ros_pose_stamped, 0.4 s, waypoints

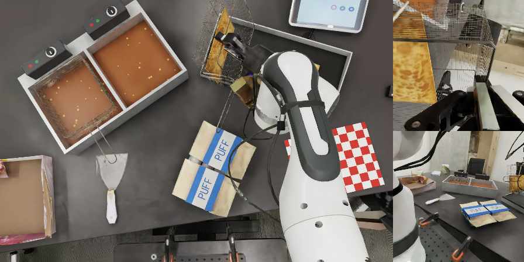R 804 -30 327, 65 67 -35, 11 38 92, 5. Camera 451 -1 1072, 13 5 -99, 1 -100 -5
pose: {position: {x: 0.8038, y: -0.0302, z: 0.3269}, orientation: {x: 0.237, y: 0.788, z: 0.506, w: 0.259}}
gripper: {position: 0.0045}

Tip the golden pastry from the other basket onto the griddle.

pose: {position: {x: 0.7961, y: -0.0650, z: 0.2985}, orientation: {x: 0.245, y: 0.721, z: 0.596, w: 0.254}}
gripper: {position: 0.0001}
